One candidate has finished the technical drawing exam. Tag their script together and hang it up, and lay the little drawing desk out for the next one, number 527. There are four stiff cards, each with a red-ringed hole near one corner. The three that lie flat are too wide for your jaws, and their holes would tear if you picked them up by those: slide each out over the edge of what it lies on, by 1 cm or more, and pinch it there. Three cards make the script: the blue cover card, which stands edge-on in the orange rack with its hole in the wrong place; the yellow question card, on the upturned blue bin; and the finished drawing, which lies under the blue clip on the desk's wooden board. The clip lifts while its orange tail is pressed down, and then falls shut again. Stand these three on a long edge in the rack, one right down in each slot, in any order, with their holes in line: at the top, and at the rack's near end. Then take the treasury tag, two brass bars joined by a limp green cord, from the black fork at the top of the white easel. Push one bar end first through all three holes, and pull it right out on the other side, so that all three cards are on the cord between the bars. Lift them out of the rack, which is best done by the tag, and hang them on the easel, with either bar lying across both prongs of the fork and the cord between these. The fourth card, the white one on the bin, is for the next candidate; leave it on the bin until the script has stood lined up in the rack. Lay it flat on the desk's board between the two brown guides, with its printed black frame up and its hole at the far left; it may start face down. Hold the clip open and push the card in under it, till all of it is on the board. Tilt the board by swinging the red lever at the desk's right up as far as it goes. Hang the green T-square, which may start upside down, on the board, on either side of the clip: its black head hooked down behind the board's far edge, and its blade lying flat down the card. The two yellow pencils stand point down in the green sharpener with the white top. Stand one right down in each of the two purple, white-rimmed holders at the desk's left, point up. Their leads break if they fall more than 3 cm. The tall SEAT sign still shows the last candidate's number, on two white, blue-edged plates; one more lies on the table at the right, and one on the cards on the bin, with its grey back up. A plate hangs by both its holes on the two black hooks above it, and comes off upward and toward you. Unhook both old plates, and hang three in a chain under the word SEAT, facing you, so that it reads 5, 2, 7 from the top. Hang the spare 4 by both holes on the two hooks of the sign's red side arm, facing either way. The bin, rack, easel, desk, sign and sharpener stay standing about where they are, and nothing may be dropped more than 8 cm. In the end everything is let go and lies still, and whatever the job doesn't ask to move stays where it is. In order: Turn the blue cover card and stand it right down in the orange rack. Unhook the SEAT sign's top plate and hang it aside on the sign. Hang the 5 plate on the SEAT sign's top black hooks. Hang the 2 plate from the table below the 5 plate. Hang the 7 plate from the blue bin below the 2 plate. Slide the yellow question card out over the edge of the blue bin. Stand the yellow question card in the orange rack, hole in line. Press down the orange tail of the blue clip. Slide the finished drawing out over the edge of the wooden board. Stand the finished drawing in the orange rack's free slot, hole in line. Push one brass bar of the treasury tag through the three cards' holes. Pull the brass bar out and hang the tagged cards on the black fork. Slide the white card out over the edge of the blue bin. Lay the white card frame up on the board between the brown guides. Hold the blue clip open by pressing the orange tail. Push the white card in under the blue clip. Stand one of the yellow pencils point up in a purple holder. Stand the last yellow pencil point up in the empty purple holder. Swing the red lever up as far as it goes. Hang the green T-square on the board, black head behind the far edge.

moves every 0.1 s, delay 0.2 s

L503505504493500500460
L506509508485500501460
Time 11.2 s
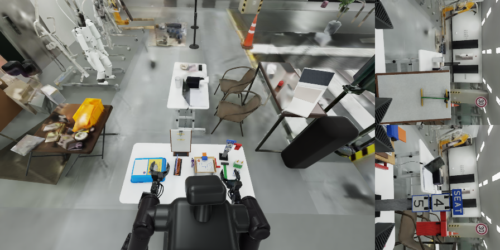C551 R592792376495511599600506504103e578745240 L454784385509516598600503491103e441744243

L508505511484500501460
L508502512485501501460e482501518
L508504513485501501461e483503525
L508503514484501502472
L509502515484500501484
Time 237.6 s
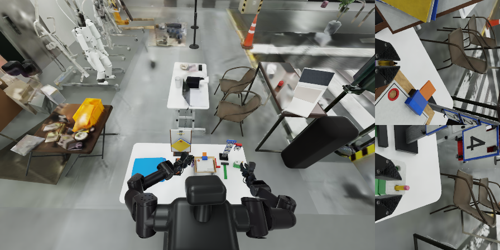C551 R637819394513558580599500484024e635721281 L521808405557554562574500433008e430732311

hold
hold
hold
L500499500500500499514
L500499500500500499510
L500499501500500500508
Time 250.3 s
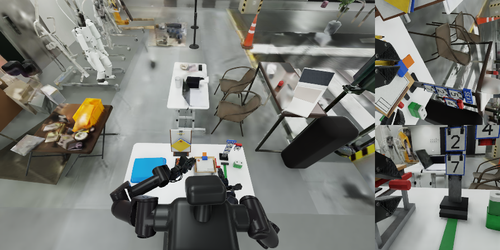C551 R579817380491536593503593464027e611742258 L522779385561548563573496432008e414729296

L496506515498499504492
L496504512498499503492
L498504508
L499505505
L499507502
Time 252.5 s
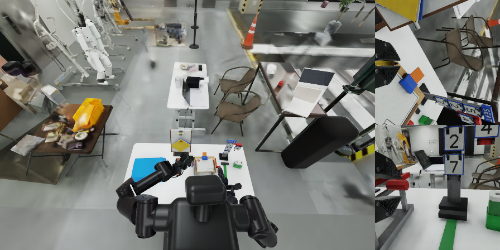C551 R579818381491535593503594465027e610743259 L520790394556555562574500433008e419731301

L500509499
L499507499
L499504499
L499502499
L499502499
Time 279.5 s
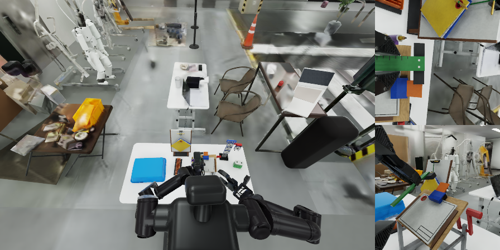C551 R564777358435526572520596483098e647700264 L532785388513568572599485497026e449745301

L500507505500501501490
L500505505500501502490
L500505505
L501506505
L501504503500500501490
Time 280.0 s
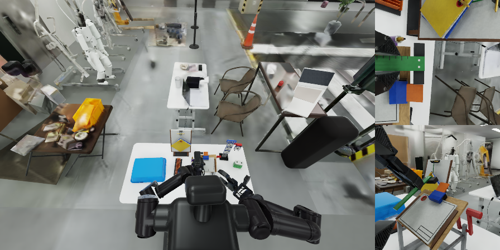C551 R564777358435526572520596483098e647700264 L532789391512569571599487496026e450745302

L501502501
Le498497505
Le497497505
hold
hold
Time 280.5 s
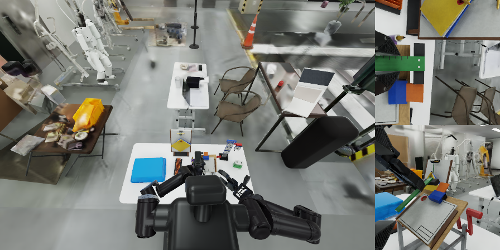C551 R564777358435526572520596483098e647700264 L532790391511569571599488496026e451745303

hold
L498505503
L498509506501499500490
L498507505
L501507502
L502507502
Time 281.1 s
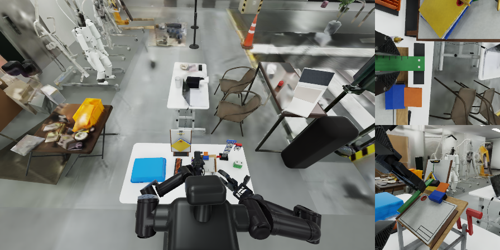C551 R564777358435526572520596483098e647700264 L531792393510569572599488497026e451744304

L501508502
L501504500e497497505
L502503498e497497505
L502504498
L502505497
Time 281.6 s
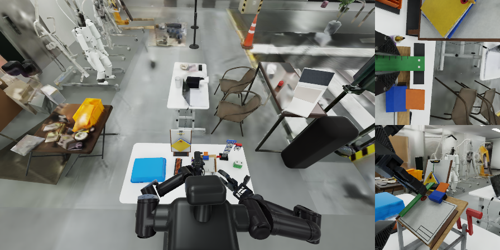C551 R564777358435526572520596483098e647700264 L532795394511569572599488497026e451744304

L503505497
L503503498
L502501498
hold
hold
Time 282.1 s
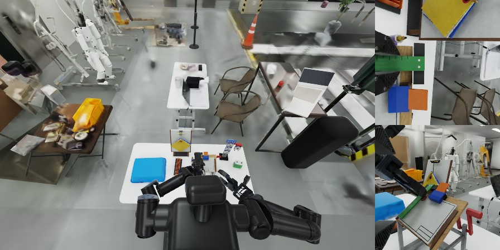C551 R564777358435526572520596483098e647700264 L532797393510569572599488497026e451744305

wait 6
L500500500500500500514
L500500500500500500512
L500500500500500500510
hold
hold
hold
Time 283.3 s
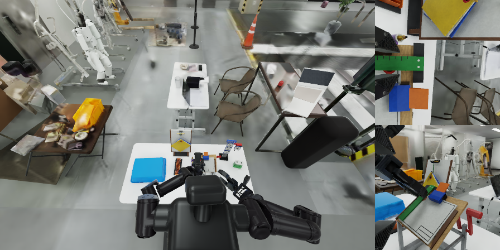C551 R564777358435526572520596483098e647700264 L532797393510569572599488497036e451744304

hold
L499490489
L497480478
L499483480
L492487480500501500523
L486487475500500500523
L486489477500500500518
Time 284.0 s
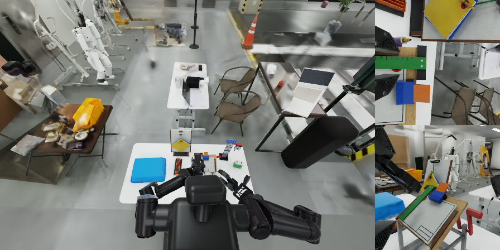C551 R564777358435526572520596483098e647700264 L531790387511568572599488497039e447744302

L482493478500500500507
L475495477
L473497478
L473497478
L472496478e475495474
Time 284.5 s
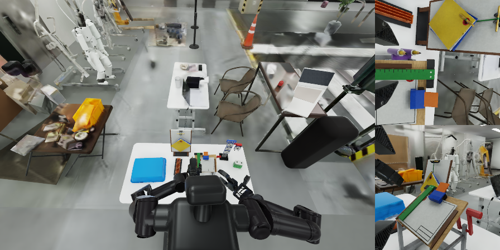C551 R564777358435526572520596483098e647700264 L522785375511568572599488497059e436744295

L474497479e478495474
L484499486
L487499490
L487497491
L486498491
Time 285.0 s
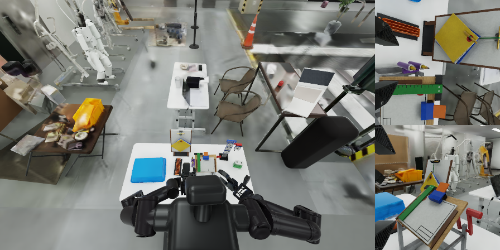C551 R564777358435526572520596483098e647700264 L511784367511568572599488497059e425741286

L489499492
L491499494e494498488
L493499495e496499488
L493499495
L493499495
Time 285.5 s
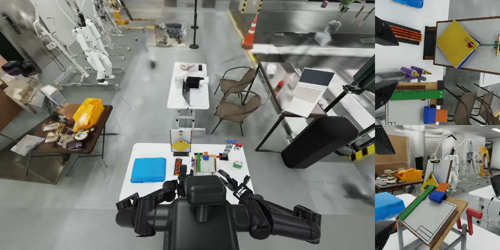C551 R564777358435526572520596483098e647700264 L506783362511568572599488497059e420739282

L493499496
L494499497
L496499499
L498499501
hold
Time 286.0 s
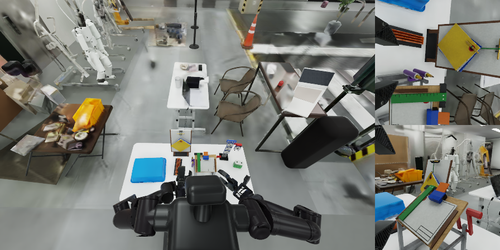C551 R564777358435526572520596483098e647700264 L503783360511569572599488497059e418737280

hold
hold
hold
hold
hold
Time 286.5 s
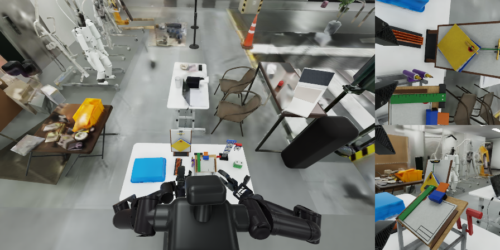C551 R564777358435526572520596483098e647700264 L503782361511568572599488497059e418737280

hold
hold
hold
hold
hold
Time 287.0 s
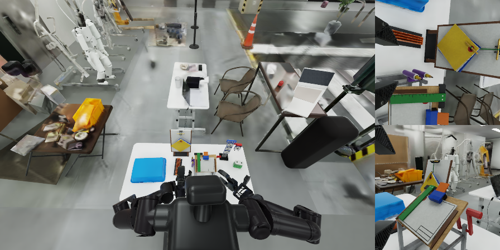C551 R564777358435526572520596483098e647700264 L503782361511568572599488497059e418737280

hold
hold
hold
hold
hold
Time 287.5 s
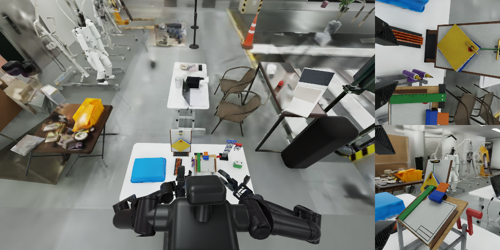C551 R564777358435526572520596483098e647700264 L503782361511568572599488497059e418737280

done
